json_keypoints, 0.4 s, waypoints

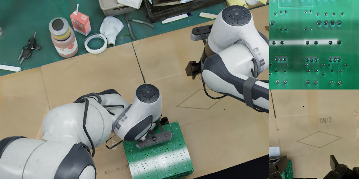R 450 -249 231, 0 0 -100, -7 -100 0, 88. L 352 -27 8, -13 0 -99, 1 100 0, 88. Camera 81 108 1266, 35 -10 -93, -28 -96 0
{"right": {"points": [450.4, -248.3, 350.5, 453.8, -195.0, 230.3, 446.6, -302.6, 230.8]}, "left": {"points": [367.6, -27.3, 126.6, 352.9, 26.7, 7.5, 352.1, -81.1, 7.5]}}

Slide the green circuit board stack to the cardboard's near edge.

{"right": {"points": [450.4, -248.1, 350.5, 453.8, -194.6, 230.4, 446.4, -302.2, 230.7]}, "left": {"points": [343.2, -16.7, 128.6, 325.7, 37.9, 10.2, 330.0, -69.8, 8.9]}}
